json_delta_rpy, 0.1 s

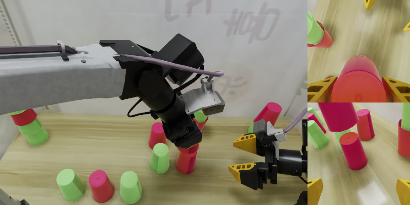R 155 -180 103, 39 84 -38, 86 -48 -18, 82. L 189 -53 176, 9 -53 -84, -98 -17 0, 47. Camera -84 56 544, 70 -6 -71, -6 -100 2

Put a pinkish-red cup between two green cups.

{"right": {"position": {"x": -2.4, "y": -6.6, "z": 3.1}, "rotation": {"roll": -1.1, "pitch": 1.0, "yaw": -3.3}}, "left": {"position": {"x": -2.2, "y": 5.8, "z": 1.5}, "grip": 0.39}}
